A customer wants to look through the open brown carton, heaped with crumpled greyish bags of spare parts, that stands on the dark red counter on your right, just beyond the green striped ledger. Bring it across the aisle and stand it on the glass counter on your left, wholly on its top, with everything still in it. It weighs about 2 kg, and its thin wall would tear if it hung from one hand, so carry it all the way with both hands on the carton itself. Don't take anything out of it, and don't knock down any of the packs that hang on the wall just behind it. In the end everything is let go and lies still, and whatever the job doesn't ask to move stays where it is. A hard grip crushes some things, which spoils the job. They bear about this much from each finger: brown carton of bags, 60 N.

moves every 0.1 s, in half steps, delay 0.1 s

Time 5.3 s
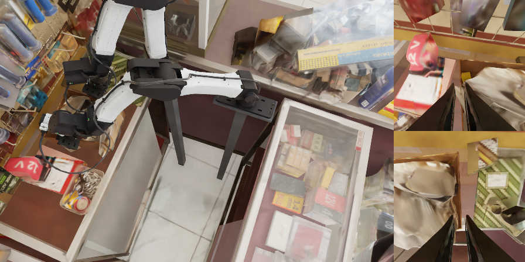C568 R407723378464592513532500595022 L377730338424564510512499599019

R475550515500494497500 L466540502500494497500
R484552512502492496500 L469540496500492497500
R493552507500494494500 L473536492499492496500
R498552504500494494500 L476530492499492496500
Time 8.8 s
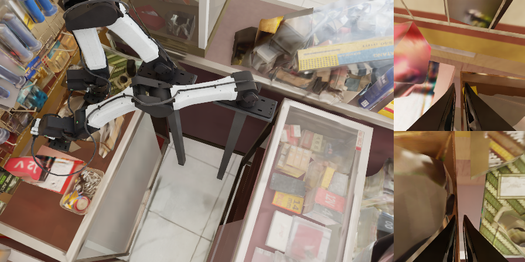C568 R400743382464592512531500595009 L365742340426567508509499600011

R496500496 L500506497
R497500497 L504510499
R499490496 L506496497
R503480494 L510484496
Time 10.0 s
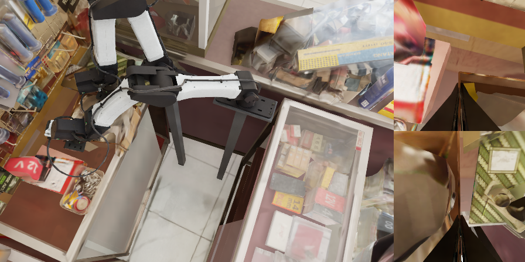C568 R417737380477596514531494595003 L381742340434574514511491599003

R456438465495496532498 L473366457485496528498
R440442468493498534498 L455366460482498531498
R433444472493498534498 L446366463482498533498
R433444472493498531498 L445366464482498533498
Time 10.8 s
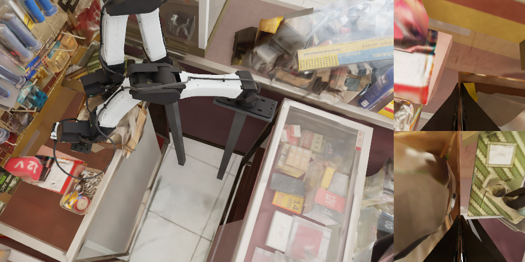C568 R422733378476596515530493595003 L387740338436575514510490599003

R460454475495500524498 L471386469485500525498
R475466479498500516498 L485412478490502518498
R492478488500502508498 L500442489494502508498
R502486496 L509460495497504506498
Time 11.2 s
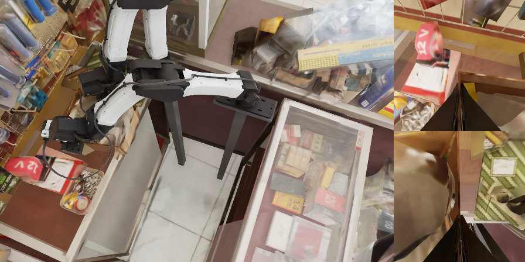C568 R418728374466593511529500596003 L383729333429570508508497600003

R503486497503504506498 L510460499498504507498
R500484494501504507498 L507454496497504508498
R497484494501504507498 L504450496497506508498
R494488500501506507498 L499454501497506508498
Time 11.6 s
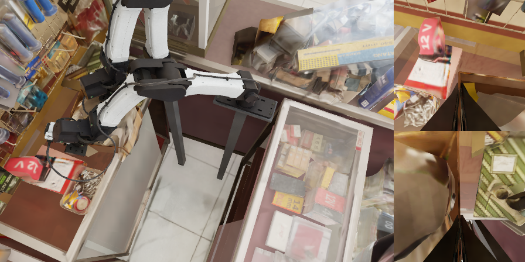C568 R421727373468594511528498596003 L386729331430571507507497600003

R491490503501506507498 L494456505497506508498
R489490505503506509498 L493458507497506508498
R489490505503506509498 L491458508498506510498
R489490505503504509498 L491458508497506508498
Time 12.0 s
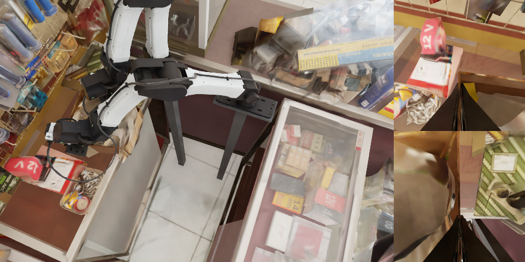C568 R422727372468594511528499596003 L387729330430571507507497600003

R489490505501504507498 L493458510498506507498
R490494507503504506498 L493462510498506507498
R491496508504504504498 L495470510500506506498
R493498510504504504498 L495476513501506504498
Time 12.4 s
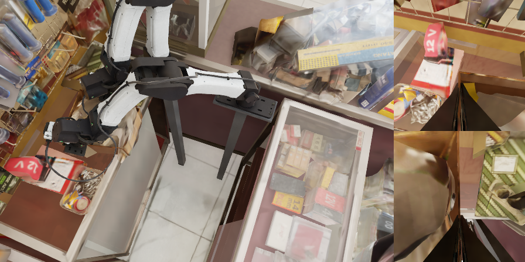C568 R421726371466594510528500596003 L386727329428569505506499600003

R493500510504504504498 L495478513501506504498
R493500510506504503498 L495480513501506504498
R495500510506504503498 L495480510501506504498
R493500510506504503498 L497482511503506503498
R493500510506504503498 L495482513503506503498
R494486508506504503498 L497468508503506503498
R496472507506502503498 L500456506503504503498
R500454497504496504498 L513440491503496503498
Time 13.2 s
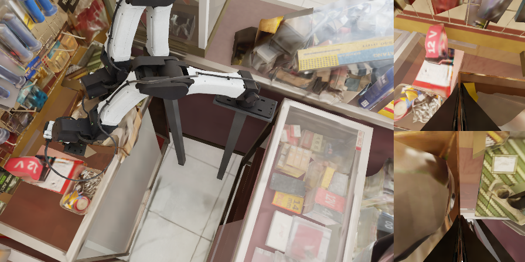C568 R421726372466594510528500596003 L387726330429570506507499600003

R498444486503488506498 L522426471501488507498
R502444468501478504498 L544426442500476506498
R506450451500468506498 L563436419503468506498
R515462437498460504498 L587452402504460504498
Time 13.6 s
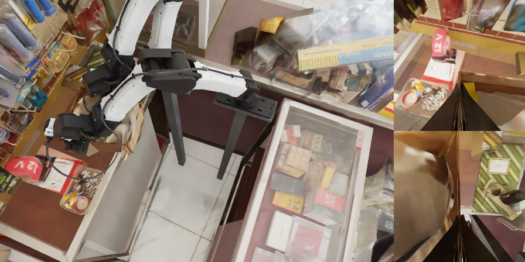C568 R425719370465593510523499597003 L392718327428569501503501600003

R523470431500454503498 L601468397506454503498
R531480430501454501497 L612484400507454502498
R535486432503456500497 L618494400507454502498
R538488432503456500497 L620498409507454502498
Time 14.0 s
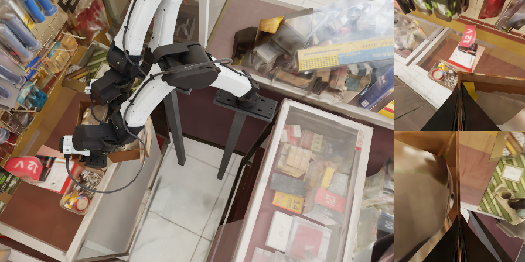C568 R430716360463593499499500600003 L410713309429568483479502598003

R540490432503456500497 L622498413507454502498
R543492429503458500497 L626500418506456503498
R546494429503458500497 L630506419507456502498
R550496428503458500497 L633510425507456502498
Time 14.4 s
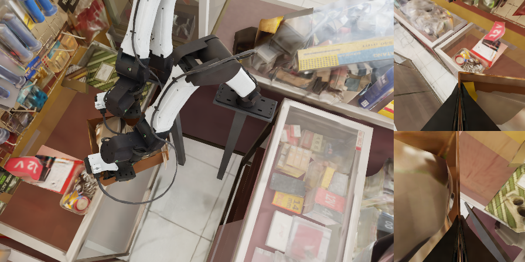C568 R439715349464593490474501597003 L432711295435568466455502589003

R552498427504460502497 L632510428507456502498
R555498427504458502497 L635512434506456503498
R558498427504458502497 L636512438506456503498
R559498428504458502497 L639512444506456503498
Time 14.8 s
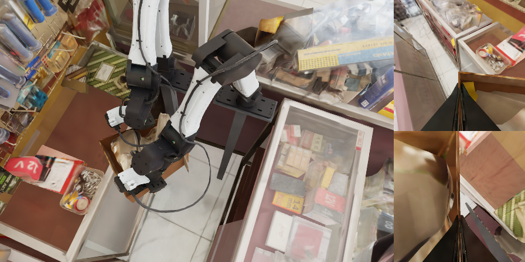C568 R449715337467593481452501588003 L455710283445567451435503576003

R563500427506458500497 L640514448507456502498
R565502426506458500497 L643516451507456502498
R567502426504458502497 L646516457506456503498
R572504427506456503497 L646518462507454504498
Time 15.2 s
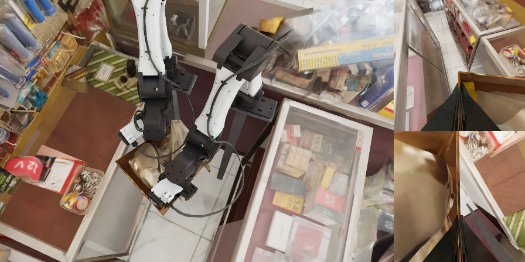C568 R460714325473592473433501574003 L479709274458567439419503559003

R576504429506456503497 L648518468507454504498
R579504429506456503497 L648520474507454504498
R580504428504454502497 L649518478507454504498
R584504429504454502497 L649518484507454504498
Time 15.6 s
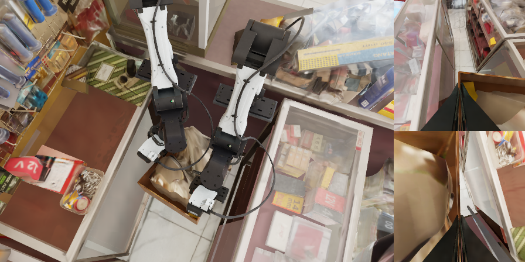C568 R474714314479592468417501556003 L504709269473566430407503538003

R587504429504452502497 L650518488505452506498
R593506432504452502497 L650520496505452506498
R596508432504452502497 L651522501505452506498
R603508434504450502497 L653522508507452507498
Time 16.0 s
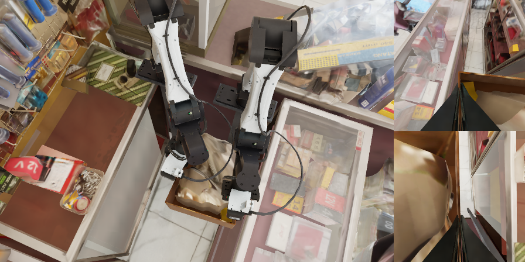C568 R489714303487592464406500534004 L530709267492566425401503514003

R607506435504450502497 L650520513507452507498
R611506440504448502497 L648520523504450507498
R611506446504448502497 L646522530505450509498
R616508451504448502497 L644526540505450509498
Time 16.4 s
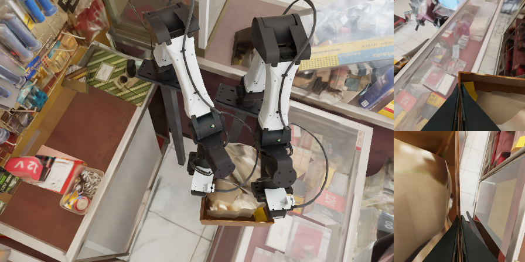C568 R507714293496592462400499508004 L556708269512566426401503487003

R620506453504446502497 L644524546505448511498
R626504459503444500497 L641526554505448511498
R629504462503444500497 L640524561504446513498
R631504470503444500497 L631526569504446513498
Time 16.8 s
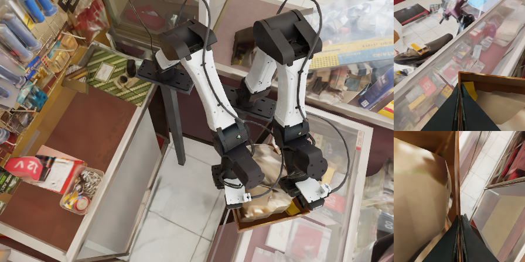C568 R524715287504593463401498484004 L578709275529566431407503464003

R634504476504444499497 L628526575504446513498
R635506483504444499497 L619528580502448514498
R636506490503444497496 L616528583501448513498
R633508496502446496496 L605532585500450514498
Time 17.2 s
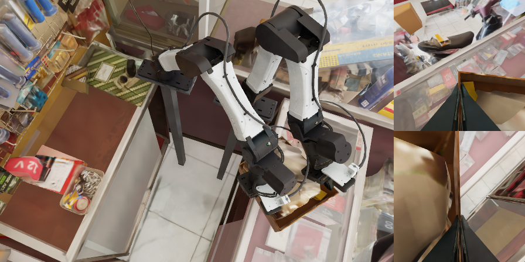C568 R548715284512594469412496453004 L602709290550567445424504435003

R629512503503448494496 L596536585500452514498
R620516511502452493496 L585544582500456514498
R614522516503454492496 L577552582498458516498
R603528522504458493496 L566560576498462516498
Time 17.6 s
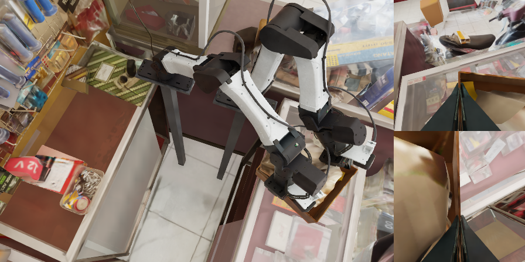C568 R567717286519595474427496432005 L618710306563567460444504417003

R595532526504462493496 L558566574498466516498
R581540525503466492496 L546574564497470514498
R570546525506470492496 L536582556497474514498
R548552518507478493496 L521592540497480514498
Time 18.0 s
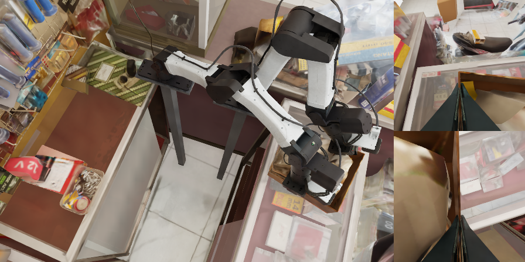C568 R581722290524595478440496420005 L628714318569566471458504409003

R532556517506482495496 L507600531497484517498
R518552516507486496496 L498600521498488518498
R511550514509488497496 L492596518498490518498
R508556514511488495496 L487594518501492518498
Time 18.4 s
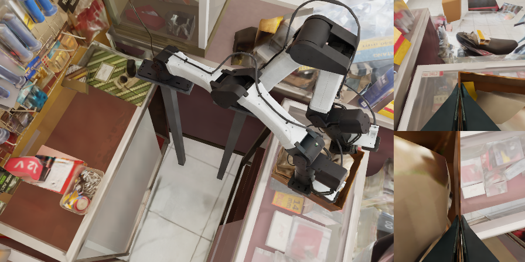C568 R585727291525594477443495418004 L631721321571565473462503408003

R507560516513488496496 L484594521502490520498
R506558519513488496496 L482586522505490520498
R505554520513488496497 L479578522505492520498
R504554521514490498497 L481574521505492520498
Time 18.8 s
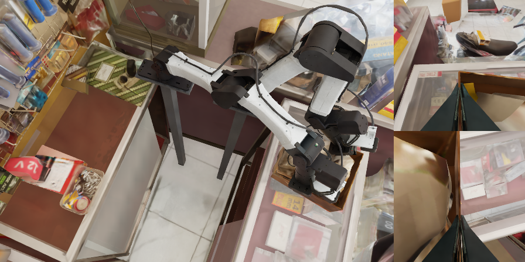C568 R586728290526594476444494417004 L632724321571564472463501407003

R502554520514490498497 L481572521505492520498
R502552520514490498497 L481572521506492519498
R502552520514490498497 L479572522506492519498
R501552521514492498497 L481570521506492519498
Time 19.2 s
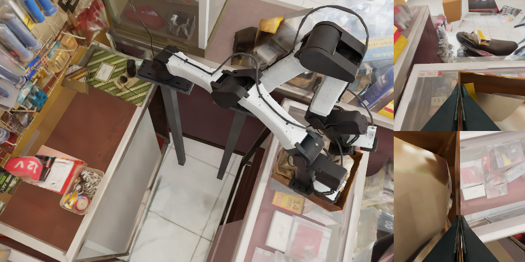C568 R587728290526594476445494417004 L632724321571565472463501407003

R501550521514492498497 L480570519506492519498
R501550521514492498497 L480568519506494519498
R499548520513494499497 L481568518505494517498
R499548520513494499497 L480566516505494517498
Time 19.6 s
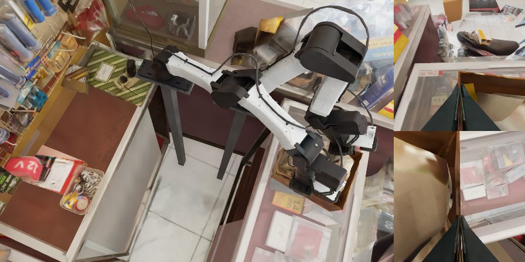C568 R587728290527594477446495416004 L632725321571565473464501407003

R498548521513494499497 L480566516505494517498
R498548521514494500497 L480580516505494520498
R498548521514494500497 L480594516504494519498
R499546520513494499497 L480600516504496519498
R497546520513494499497 L477602516506496519498
R494520505507500502514 L486562508508500509516
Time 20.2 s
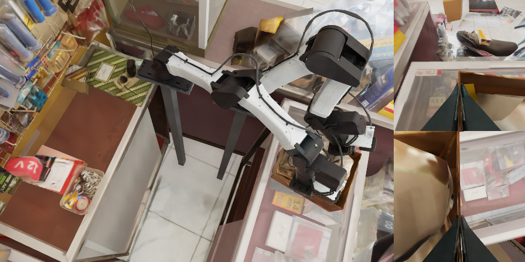C568 R588729291528593477447495416003 L633728322571565472465498407003

R493494496500502503513 L494534503506502500516
R489490500501502504509 L488522508505498506511
R487500512510500505500 L478526518505494517500
R484486515510500505500 L471522522505492523500
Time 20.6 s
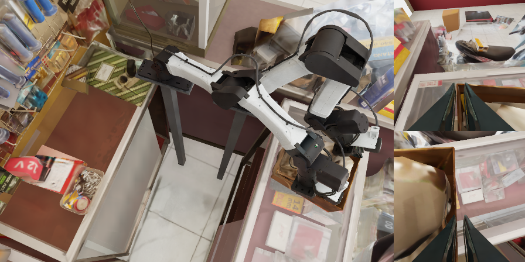C568 R589727288529592473446492416015 L637720319577556468460503408018

R484472515510500505500 L467520523505490526500
R478452521510500505500 L465508524505488528500
R475426523510500502500 L467500523506488533500
R472404534513498499500 L474486522506488536500
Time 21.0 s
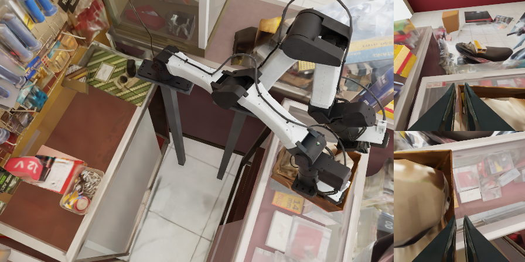C568 R587724288526592471445490417016 L634710320575558469459504409018

R469382543513498496500 L485468517506486536500
R460388554513496496540 L493466512503486533540
R453408564516496499540 L495476510503486530540
R461452555517496501540 L497516508502486528540
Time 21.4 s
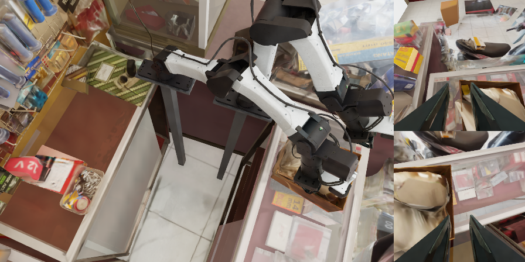C568 R584706290528591469444489418045 L631694321570565471458505409048

R474484546518496502540 L500548508501486527540
R482510539520496503532 L497570508502486528530
R483518538520496503513 L494576511503486530510
R483516538520496503500 L497574511502486528500
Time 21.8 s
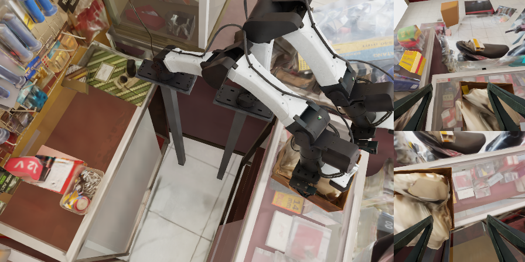C568 R582700291529590468444488418096 L631689321570565471458505409097

R483516538520496503500 L498574510503486527500
R491504531517496501500 L500572508502486526500
R498494521511498498500 L497568508502488523500
R502490511506498495500 L497554508502490517500
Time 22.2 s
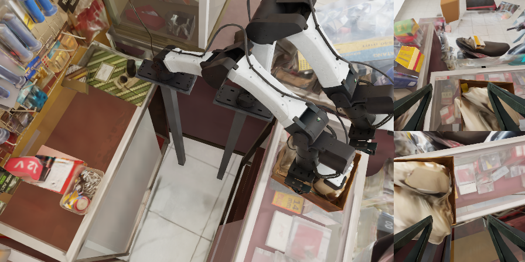C568 R579703295525593474445491417097 L631692321567569473460502408098

R503488506 L498538507502494511500
R501494501 L500524506501496507500
L498512504
R501506499 L499506501
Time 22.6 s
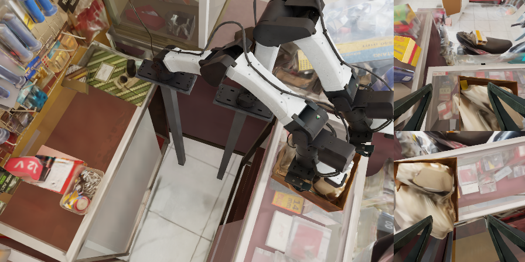C568 R579701296527593476446494416097 L631697322564573475463500407098

R501506499
R500506500
R500506500
R500506500
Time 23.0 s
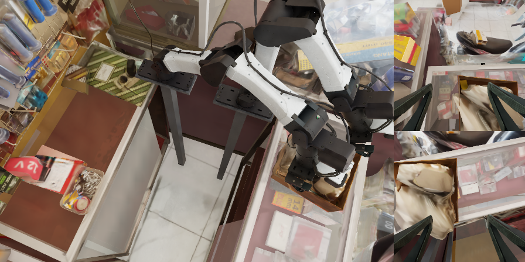C568 R580701296528593476446494416097 L631698322563573475463500407098

R499506501
R499506501
R499506501
R500504500
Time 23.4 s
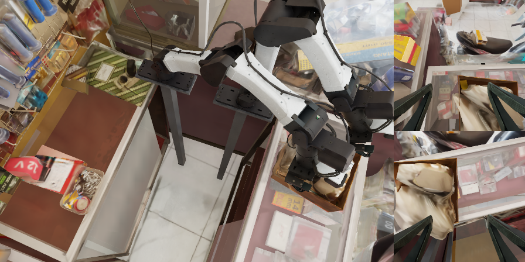C568 R580701296528593476446494416097 L631698322563573475463500407098

R500504500
R499504499
R500504500
R500504500
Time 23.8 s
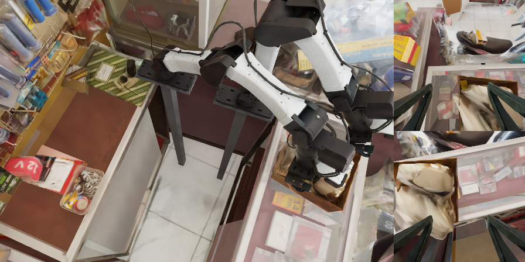C568 R580701296528593476446494416097 L631698322563573475463500407098

R500504500
R500504500
hold
hold
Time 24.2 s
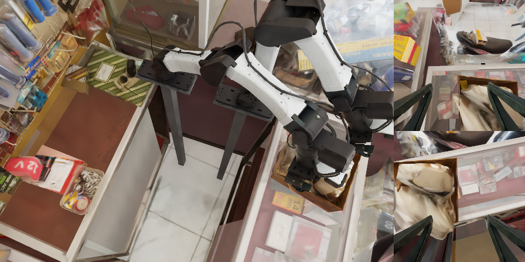C568 R580701296528593476446494416097 L631698322563573475463500407098

done
